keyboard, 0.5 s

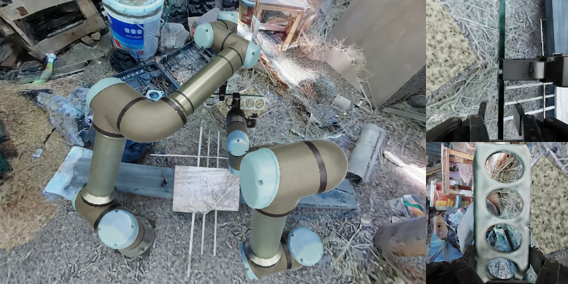R 104 840 644, 4 42 90, -2 91 -42, 72. L 47 820 662, -3 90 -43, -4 -43 -90, 37. Camera 1045, 1 88 47, 100 -1 0

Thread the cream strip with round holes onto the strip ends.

R> x40 L> r1 x37
